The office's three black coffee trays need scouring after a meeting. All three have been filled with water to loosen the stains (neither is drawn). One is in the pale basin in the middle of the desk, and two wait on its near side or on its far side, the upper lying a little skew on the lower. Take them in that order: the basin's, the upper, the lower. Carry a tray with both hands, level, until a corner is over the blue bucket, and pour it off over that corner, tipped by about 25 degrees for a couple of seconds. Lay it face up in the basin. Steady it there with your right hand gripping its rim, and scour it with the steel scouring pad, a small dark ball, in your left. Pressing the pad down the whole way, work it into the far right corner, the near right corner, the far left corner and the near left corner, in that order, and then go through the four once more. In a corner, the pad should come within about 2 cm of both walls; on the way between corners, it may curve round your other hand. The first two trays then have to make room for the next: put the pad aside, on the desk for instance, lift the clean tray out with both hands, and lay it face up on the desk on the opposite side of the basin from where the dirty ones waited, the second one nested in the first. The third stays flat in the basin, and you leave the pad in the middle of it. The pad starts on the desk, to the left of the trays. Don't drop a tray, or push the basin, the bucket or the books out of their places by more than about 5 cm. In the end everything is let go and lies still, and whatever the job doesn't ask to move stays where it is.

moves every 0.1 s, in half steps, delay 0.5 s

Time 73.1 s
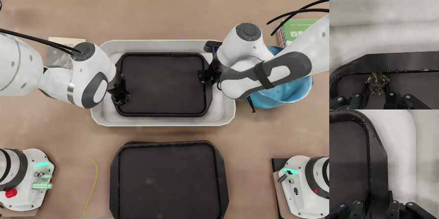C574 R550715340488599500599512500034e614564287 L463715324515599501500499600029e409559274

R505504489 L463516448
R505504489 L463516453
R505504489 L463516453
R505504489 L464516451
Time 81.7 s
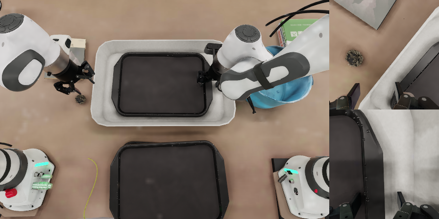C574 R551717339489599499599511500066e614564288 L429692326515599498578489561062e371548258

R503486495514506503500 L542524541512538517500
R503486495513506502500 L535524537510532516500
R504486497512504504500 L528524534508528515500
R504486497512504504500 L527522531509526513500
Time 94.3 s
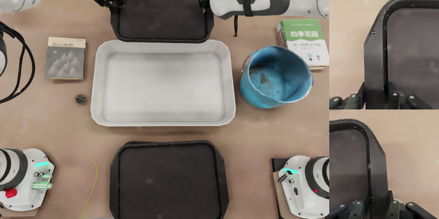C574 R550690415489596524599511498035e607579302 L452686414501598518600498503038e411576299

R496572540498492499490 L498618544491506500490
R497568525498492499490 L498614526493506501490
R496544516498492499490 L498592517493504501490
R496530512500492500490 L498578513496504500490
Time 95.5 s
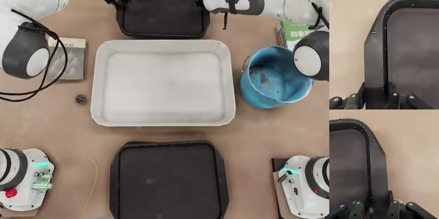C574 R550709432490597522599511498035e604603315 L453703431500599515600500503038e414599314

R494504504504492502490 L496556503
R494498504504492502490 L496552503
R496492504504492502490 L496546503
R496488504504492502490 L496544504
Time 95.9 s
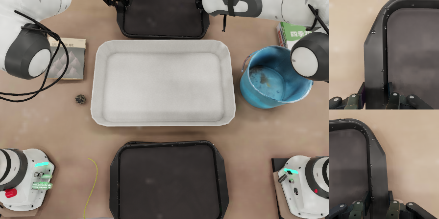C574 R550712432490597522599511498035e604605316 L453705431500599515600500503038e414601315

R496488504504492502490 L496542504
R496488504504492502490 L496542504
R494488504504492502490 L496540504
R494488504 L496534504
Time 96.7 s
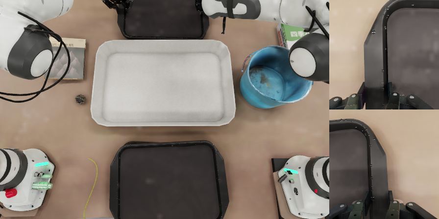C574 R550714432490597522599511499034e604606316 L453709431501599515600499503038e414603316

R498490499 L503494495
R499492497 L501494494
R497494496 L502496492
R497496496 L502498492
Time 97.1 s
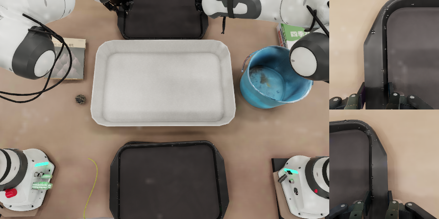C574 R550714432489597523599511502033e605606316 L452713432501599514600498502038e413606317

R497498496 L502498492
L502498492
L502498492
L500498491
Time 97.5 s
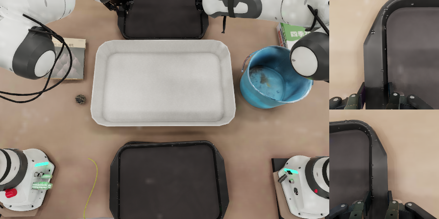C574 R550713432489597523599511502032e605606316 L452713432501599514600498502038e413606317

R496500500 L499498493
R496500500 L499498493
R496500500 L499498493
R496506500 L498502490
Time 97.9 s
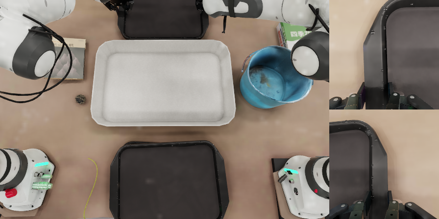C574 R550712432489597523599511502032e605605316 L452713432501599514600498501039e413606317

R495510502 L497506487
R495512502 L497508487
R496514504 L498510490
R496514507 L499508493
R496516509 L499508497
R496514512502500501540 L501506498502498501538
R496512512502500501540 L500506500502498501538
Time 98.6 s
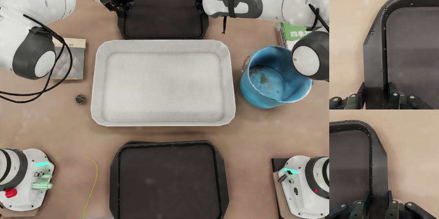C574 R550713431489597523599511502032e605605316 L452714431501599514600499501039e414606317

R497512514502500501540 L500504500502498501538
R507518508498502499535 L497500505503496499531
R515524505497502496525 L489498513503494499522
R520528505497502496516 L485496517504492497513
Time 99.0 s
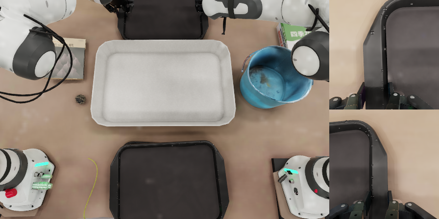C574 R550714430489597522599511502032e605605316 L452715430501599513600499501039e414606317

R521528503497502496507 L486496515504492497500
R518526504 L492498512502494496500
R512518504 L500498509502496496500
R503508504 L506498505
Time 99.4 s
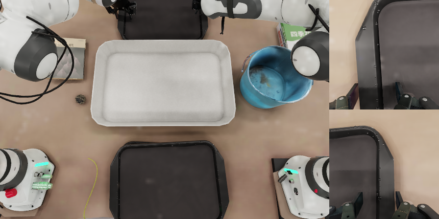C574 R547712432487596524599513503065e605605316 L454716428500599512600500499068e415606316

L510498503
R497496501 L511500501
R498496499 L509500500
L504500500
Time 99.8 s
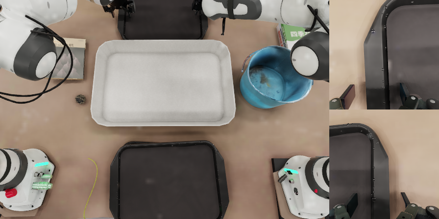C574 R549715432488597523599512502076e605606316 L451716430499599513600501500076e414606316

hold
hold
hold
hold
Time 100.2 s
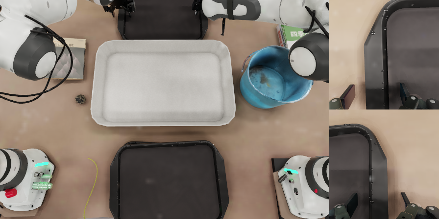C574 R550715433488596523599512502076e605607317 L452716430500599514600500501076e414606317

hold
hold
hold
hold
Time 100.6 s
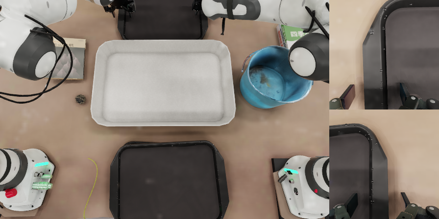C574 R549715432488597523599511502076e605607317 L452716430500599514600499502076e414606317

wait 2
R499480497498500499489 L498476499500500500489
R499460497498500499489 L498452499500500500489
R500422482498500499492 L500416482500500500490
R501390467 L496390462
R504394437 L493400428494500504500
R512412408497500496500 L488420398490500506500
R518434386496500496500 L484444378488498505500
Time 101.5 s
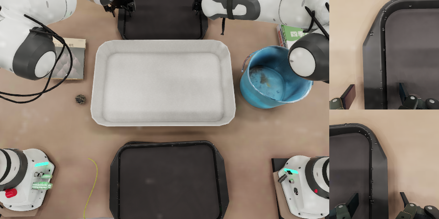C574 R549715432489597523599511502073e604607317 L452715430501599514600499502075e414606317

R519460402496500496500 L480468396490496506500
R520476401 L475484394492496507500
R521486399500500496500 L475494394493496505500
R520490392 L476498386495496506500
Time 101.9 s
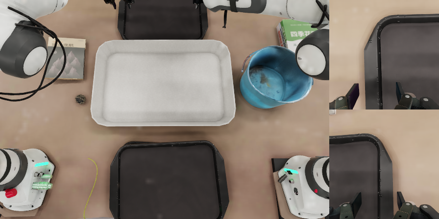C574 R548703431488596524599512503065e605600314 L455701430503599516600496501065e413597313

R518490410 L479498407497496505500
R517486408504498497500 L480496405498496504500
R518484404 L479494403
R518486395504498496500 L479494394498496504500
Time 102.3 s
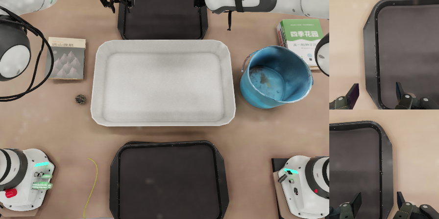C574 R548697419490597520599510503065e605587307 L456695417503599512600497501065e413585306

R517486412504498496500 L477492411
R516484410 L478492409
R515484407 L479492407501494503500
R516484401504498497500 L479492398499494502500
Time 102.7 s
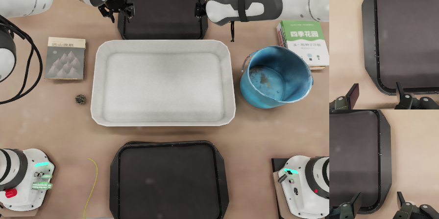C574 R549697407491598518600509502065e606580301 L456695405502600509600498501065e412578300

R515484416 L479492416
R511482414 L480492414
R511484410505496498500 L479492412501496503500
R513486402505496498500 L482492402
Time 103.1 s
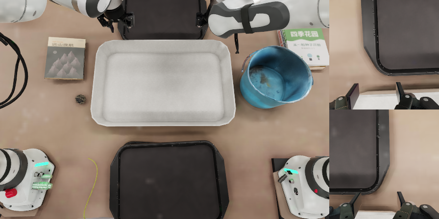C574 R550697395493598518600506503065e607573295 L456695392502600507600498501065e411571294

R511486419505496498500 L482492420
R509484413504498500500 L483492418499496502500
R511482410 L483492413
R512484399504496500500 L484492407
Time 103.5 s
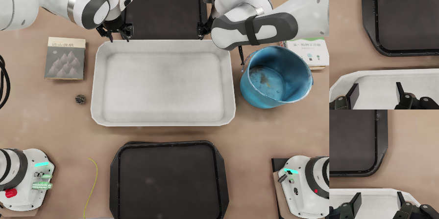C574 R550697384495599516600505503065e608568289 L456695380502600505600498502065e409566288

R510484416506496501500 L484492423
R509484413506496501500 L486492420500494500500
R509484411504496500500 L486492415
R509484400 L488494407
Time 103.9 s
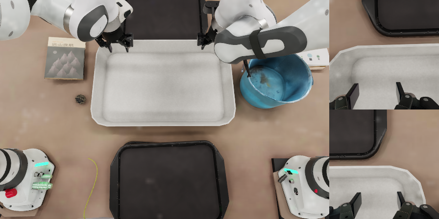C574 R551697372497599515600503503065e609563283 L457695367501600503600499502065e406561282

R507484419 L489494423
R509482415505496503500 L491492420501496498500
R508484412504496502500 L491492415
R509484402 L491492406
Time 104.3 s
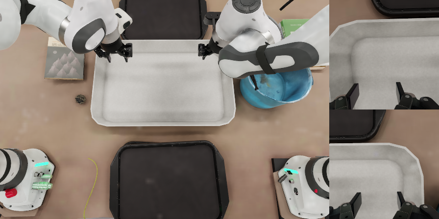C574 R552697360498599515600501504065e612559277 L457695356501600502600499503065e403557277

R505484418 L491492424
R503484412503496504500 L491492420501496498500
R502484410503496504500 L492492418
R503486399 L492494409
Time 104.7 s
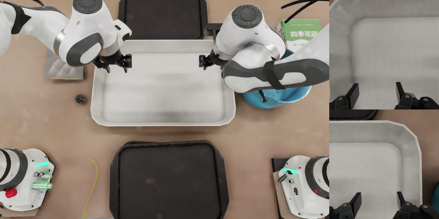C574 R552697348500599514600500504065e614556272 L457695344500600501600500503065e400554272

R503486417503496504500 L492494427
R504484415503496504500 L493494423
R506484411502496505500 L493492420501496498500
R507486401 L495494411
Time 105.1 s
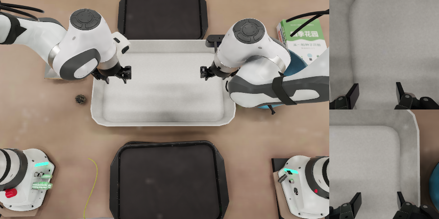C574 R553696336501599513600499504065e618554266 L457694332500600500600500503065e396552267

R505486418 L496494427
R504484415502498505500 L495494424
R506484411500498504500 L494494421502494496500
R505486400 L495494411502494496500
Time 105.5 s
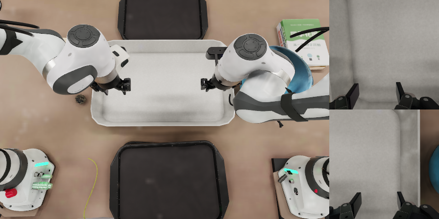C574 R553696324501599511600498505065e621552261 L457694320500600500600500503065e392550262

R505486418 L495494428
R509486415500498504500 L497494425
R509486413498500504500 L497494420
R509486404 L498494410
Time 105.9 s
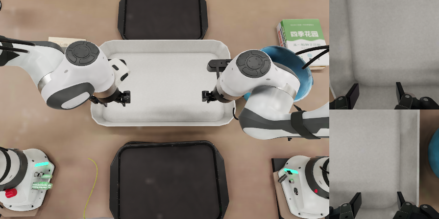C574 R554696312501599510600498505065e624550256 L458694308500600499600500503065e388549258

R510486422 L499494426
R511486419499498502500 L501494422
R512486417 L501494418500494496500
R513488406499500502500 L501494407500494496500
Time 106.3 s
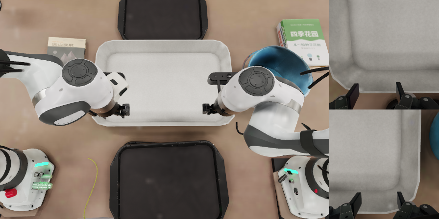C574 R554696300501600509600499505065e628549252 L458694296500600499600500504065e384548254

R512488426 L502496423500494496500
R513488424499500502500 L501494420500494496500
R514488422 L502494419497494496500
R513488411498498504500 L502496405497494496500
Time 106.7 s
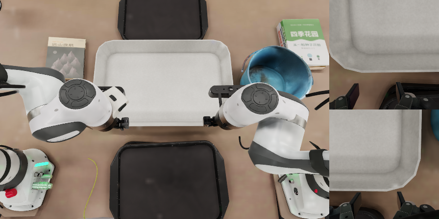C574 R554695290500600507600499505065e631549248 L458694286499600500600501503065e381547250

R511488428 L502496423497494496500
R514488427501498503500 L500496420497494496500
R515488425499500502500 L501494418497494496500
R514490413 L500494406499494497500
